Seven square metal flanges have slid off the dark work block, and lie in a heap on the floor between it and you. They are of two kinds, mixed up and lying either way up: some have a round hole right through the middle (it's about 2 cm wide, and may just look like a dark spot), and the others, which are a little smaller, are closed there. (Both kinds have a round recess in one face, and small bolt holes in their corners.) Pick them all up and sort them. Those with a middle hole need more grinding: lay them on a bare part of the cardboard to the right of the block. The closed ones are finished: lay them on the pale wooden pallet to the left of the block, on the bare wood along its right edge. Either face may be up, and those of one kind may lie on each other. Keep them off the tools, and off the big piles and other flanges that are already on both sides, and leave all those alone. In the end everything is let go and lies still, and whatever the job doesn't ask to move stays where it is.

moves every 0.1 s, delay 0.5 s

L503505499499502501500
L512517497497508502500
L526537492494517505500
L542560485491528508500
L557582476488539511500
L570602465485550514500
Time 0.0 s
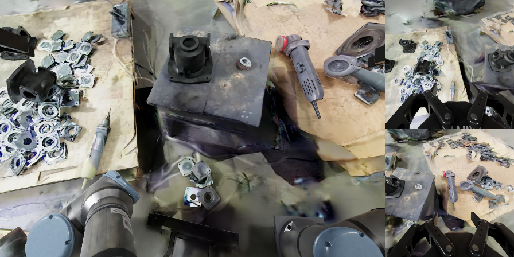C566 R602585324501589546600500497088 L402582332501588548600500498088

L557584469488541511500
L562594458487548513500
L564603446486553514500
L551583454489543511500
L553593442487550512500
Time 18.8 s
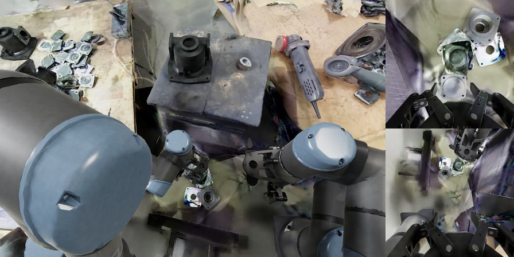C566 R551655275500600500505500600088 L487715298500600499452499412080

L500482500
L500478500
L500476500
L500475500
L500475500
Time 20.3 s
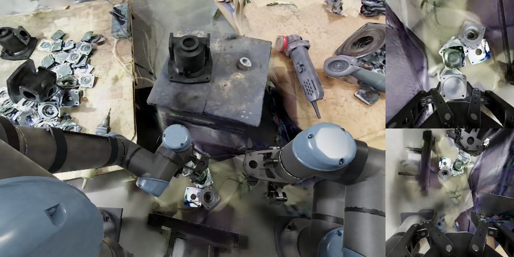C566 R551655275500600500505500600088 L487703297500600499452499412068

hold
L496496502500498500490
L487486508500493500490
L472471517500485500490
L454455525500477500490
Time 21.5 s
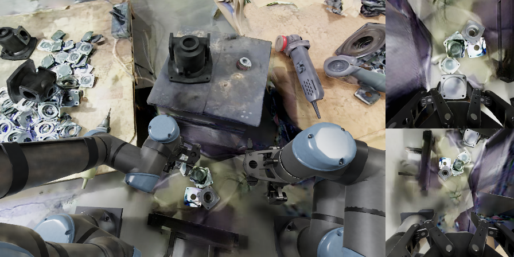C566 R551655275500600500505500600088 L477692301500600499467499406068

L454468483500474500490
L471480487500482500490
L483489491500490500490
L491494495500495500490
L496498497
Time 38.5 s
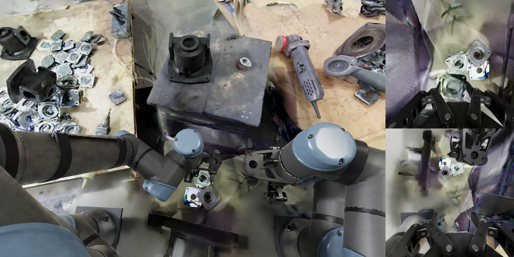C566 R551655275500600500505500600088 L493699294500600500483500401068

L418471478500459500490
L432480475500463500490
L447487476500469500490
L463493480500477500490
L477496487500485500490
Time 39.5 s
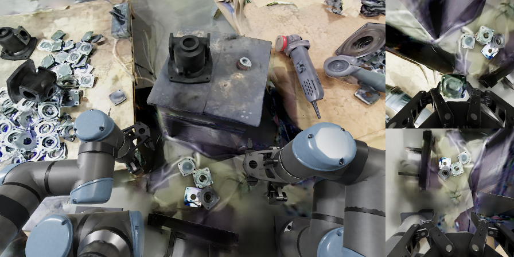C566 R551655275500600500505500600088 L444675294500600500558500418068

hold
hold
hold
L499498504
L496492516500498500490
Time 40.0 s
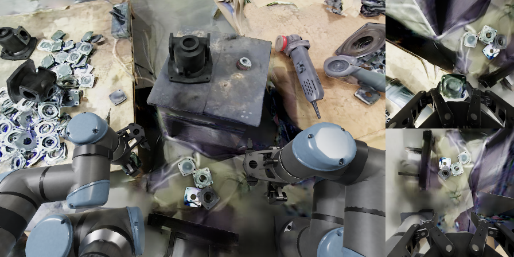C566 R551655275500600500505500600088 L442675293500600500562500422068

L492484535500496500490
L486475560500494500490
L480469585500492500490
L473468608500490500490
L466471628500488500490
L471480604500490500490
L466488614500489500490
L461498623500489500490
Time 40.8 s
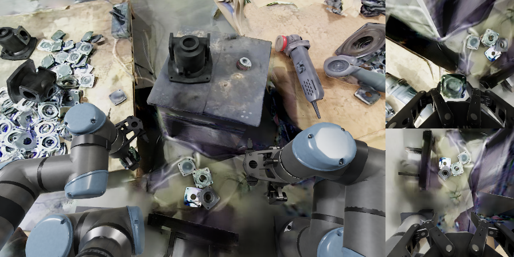C566 R551655275500600500505500600088 L440672299500600500564500423068

L467502599500491500490
L461511610501490500490
L457521614501490500490
L452531620501489500490
L461528595500491500490
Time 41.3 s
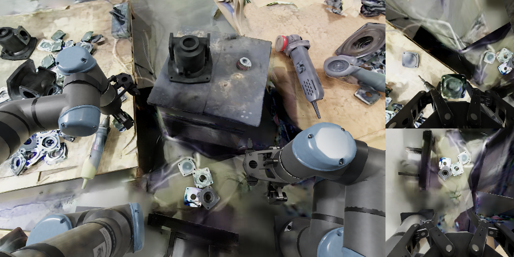C566 R551655275500600500505500600088 L431664335500600499573499431068

L461534590500491500490
L464536580500492500490
L467536571500493500490
L473531557500495500490
L481522539500496500490
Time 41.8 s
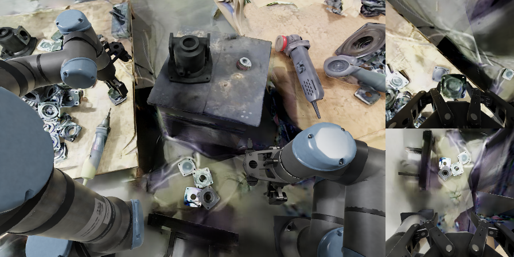C566 R551655275500600500505500600088 L421668366500600500579500439068

L489514523
L494507513
L497504507
L498502504
L499501502
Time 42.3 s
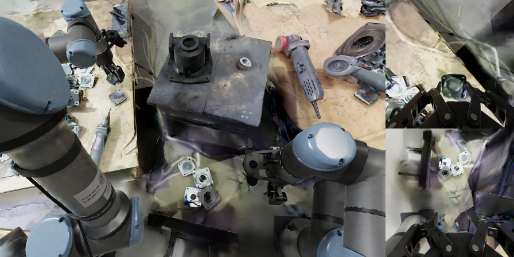C566 R551655275500600500505500600088 L411678389500600500584499445068

L499500502
hold
hold
hold
hold
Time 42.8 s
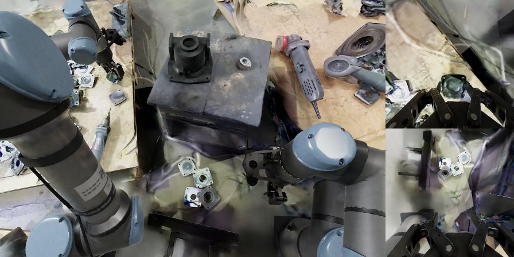C566 R551655275500600500505500600088 L409680393500600499584499447068

L499507502
L499512502501501501490
L499517502
L499516501
L500516499
L501514499
L501512499
L501511499
L501508499500500500520
L501506499500500500520
L501504498500500500520
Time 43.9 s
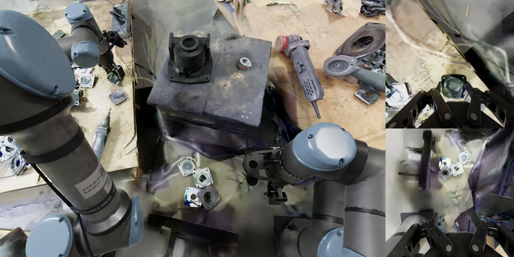C566 R551655275500600500505500600088 L409684394500600501584501446068

L501503498499500500520
L501503498499500500515
L501502498
L501496499
L501489499
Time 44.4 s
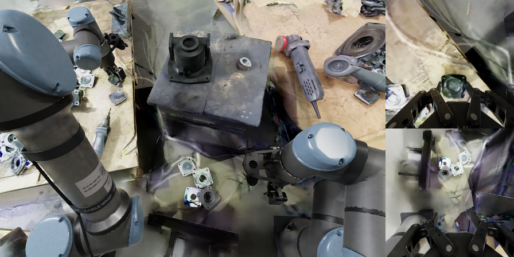C566 R551655275500600500505500600088 L409686394500600501584501446071

L501483499
L501478500
L501475500
L501475500
L501480500
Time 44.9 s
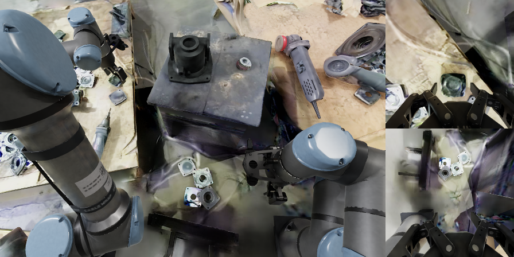C566 R551655275500600500505500600088 L409687393500600500584500446088

L501486500
L501491500
L501495500
L501497500
L501498500
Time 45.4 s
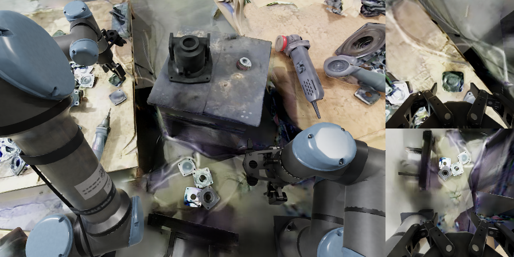C566 R551655275500600500505500600088 L409681393500600500584500446088

hold
hold
hold
hold
hold
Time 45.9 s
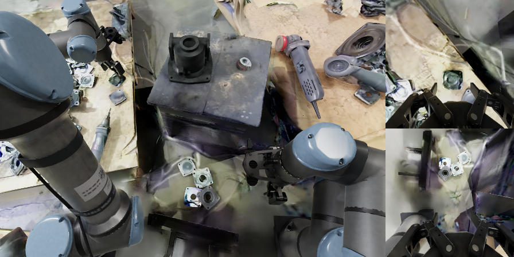C566 R551655275500600500505500600088 L409679393500600500584500446088

L501498495500501500500
L504492483500504500500
L509483464500508500500
L515474440500514500500
L522467416500519500500
L528465393500524500500
L533468373500527500500
L526478397500522500500
L529486388500523500500
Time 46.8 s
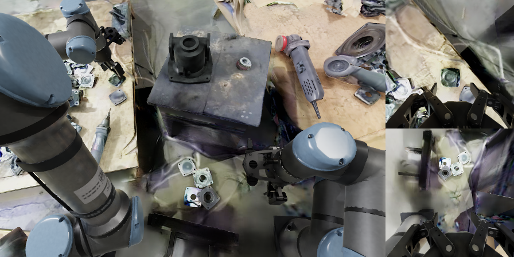C566 R551655275500600500505500600088 L410676390499600500583500444088

L531496381500525499500
L534506369499527499500
L528508395499522499500
L528517395499522500500
L527523400499521500500
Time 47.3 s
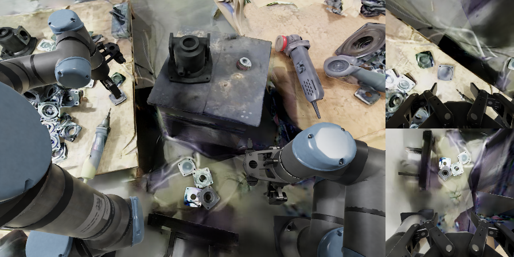C566 R551655275500600500505500600088 L418666357499600500566501425088

L526528403500521500500
L523530413500519500500
L518526433500515500500
L512519456500510500500
L507512474500505500500
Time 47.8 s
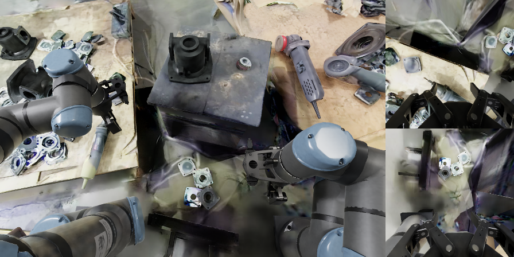C566 R551655275500600500505500600088 L426667326500600500548500412088

L504507487
L502504493
L501502497
L500502498
hold
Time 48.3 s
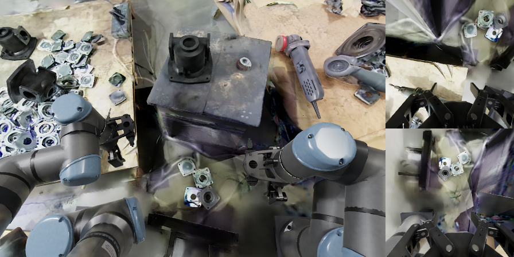C566 R551655275500600500505500600088 L432674302500600500531501405088

hold
L503502501499503500500
L511504506499511500500
L524509512499522499500
L540514519499535499500
L558523523499548499500
L577533523499558499500
L593543518499566500500
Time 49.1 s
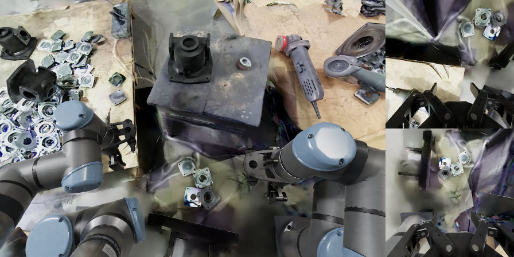C566 R551655275500600500505500600088 L432675301500600500529500404088

L605553508500571500500
L611561496500572500500
L609565483499570500500
L601565473499564500500
L585558469499554500500
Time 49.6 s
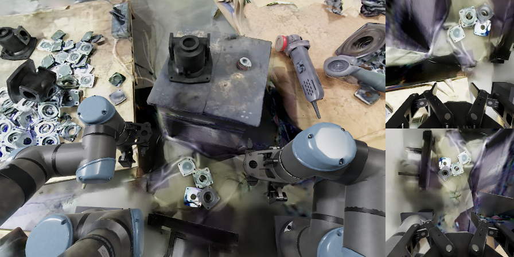C566 R551655275500600500505500600088 L445680306500600499492499400088

L564546472499540500500
L541531479500526500500
L524519487500515500500
L512510493500508500500
L506505496500504500500
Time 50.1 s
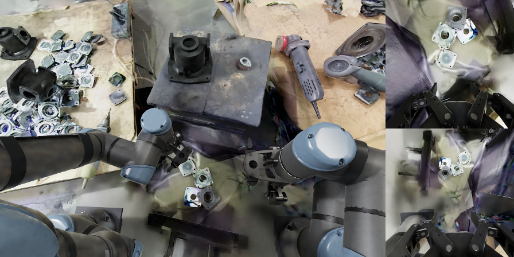C566 R551655275500600500505500600088 L476697304500600499428499430088

L503503498
L502501499
hold
hold
hold
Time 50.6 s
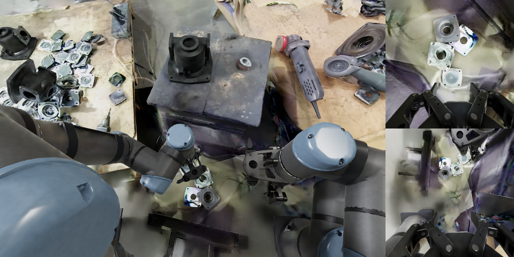C566 R551655275500600500505500600088 L489706298499600499412499453088

L500507500
L500513500
L500519500
L500522499
L500524499
L500524499
L500521498
L500519498
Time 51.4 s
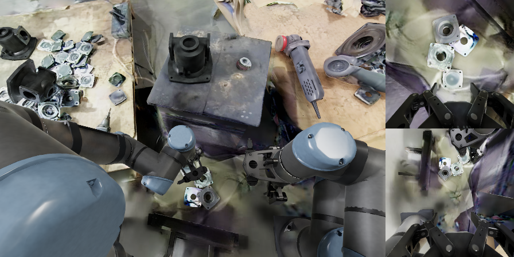C566 R551655275500600500505500600088 L489708298499600499411499454088

L499515499
L499513499
L499510499
L499507499
L500505500500500500460
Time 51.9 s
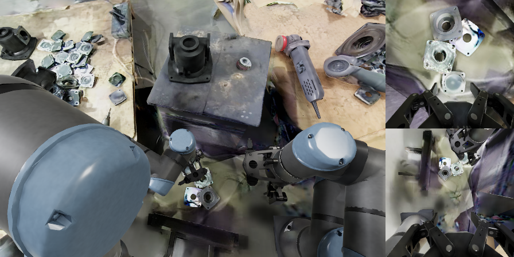C566 R551655275500600500505500600088 L489714298499600499411499454088

L500503500500500500460
L500502500500500500460
hold
L500501500500500500472
L500501500500500500476
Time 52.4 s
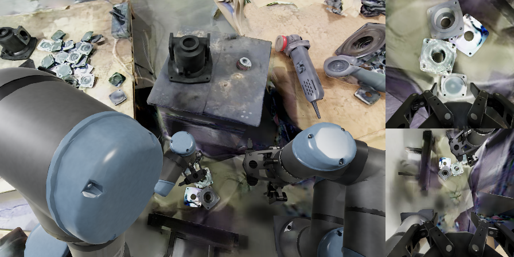C566 R551655275500600500505500600088 L489718298499600499411499454088

L500495500500500500476
L500488500500500500476
L500482500
L500477500
L500476500
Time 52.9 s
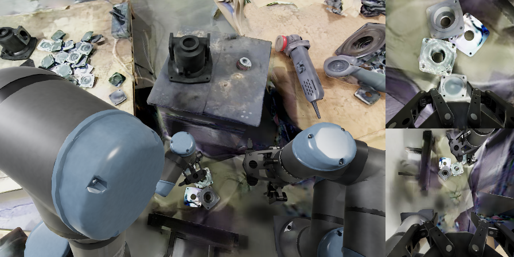C566 R551655275500600500505500600088 L489718298499600499411499454068

L499475499
L499475499
L499476499
L499482499
L499487499
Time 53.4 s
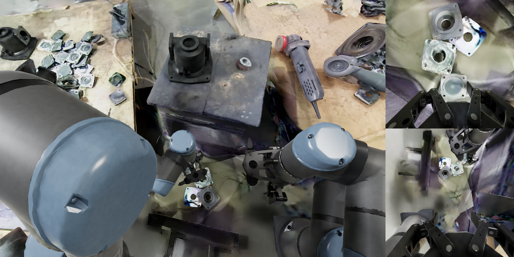C566 R551655275500600500505500600088 L489715298499600499411499454068

L500492500
L500496500
L500498500
hold
hold
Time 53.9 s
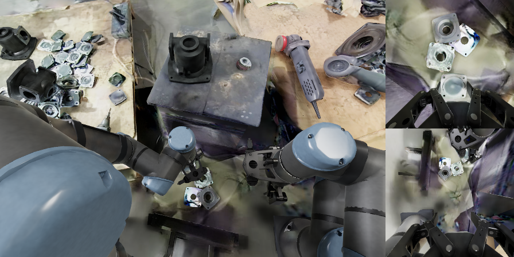C566 R551655275500600500505500600088 L489708298499600499411499454068

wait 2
L497495503
L488485509500498499490
L474470517500495499490
L457454523500492499490
L440439525500489500490
L426429523500487500490
L415423516500485500490
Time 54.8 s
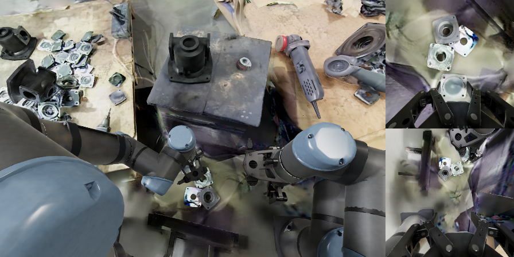C566 R551655275500600500505500600088 L489706298499600499411499454068

L410423505500484500490
L410428493500484500490
L416436483500485500490
L428447476500486500490
L442459474500488500490
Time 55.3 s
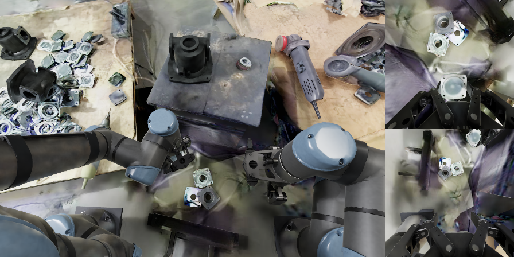C566 R551655275500600500505500600088 L474690306500600499416500445068

L459472478500491500490
L474483484500494500490
L485492490500497500490
L492497494
L496499496
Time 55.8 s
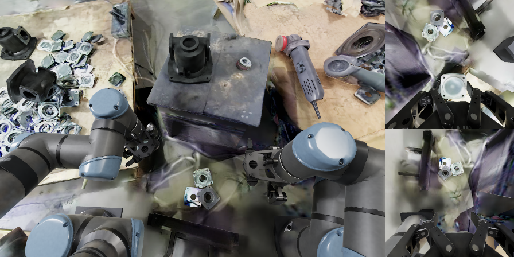C566 R551655275500600500505500600088 L449669304500600500426500433068

L498501498
L499501498
hold
hold
hold
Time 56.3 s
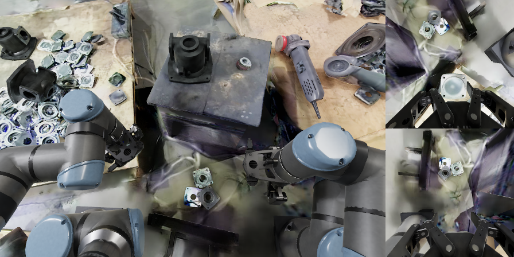C566 R551655275500600500505500600088 L442665301500600500429500429068

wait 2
L499500505
L495496520500501500490
L488492543500502500490
L479488571500504500490
L469490597500505500490
L459498618500506500490
L465501597501505500490
L458512606501505500490
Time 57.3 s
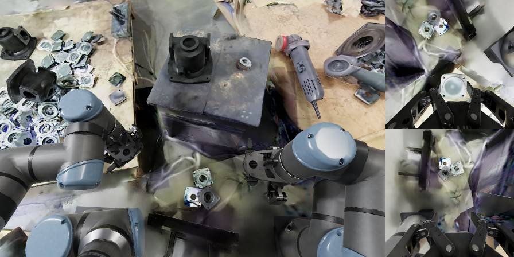C566 R551655275500600500505500600088 L442665301500600500429500429068

L453523609501506500490
L446534615500506500490
L456530591500505500490
L456535585500505500490
L461535572500504500490
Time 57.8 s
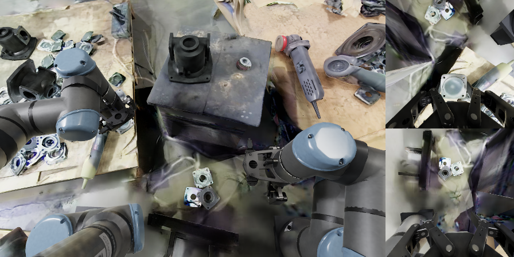C566 R551655275500600500505500600088 L432663331500600500425500433068

L467531558501503500490
L477523540
L485515525
L492508514
L496504508
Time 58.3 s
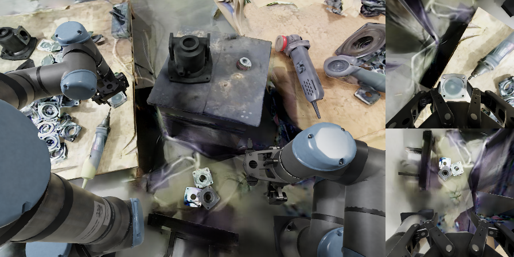C566 R551655275500600500505500600088 L419672359500600499422500438068

L499501505
L500500503
L500500502
hold
hold
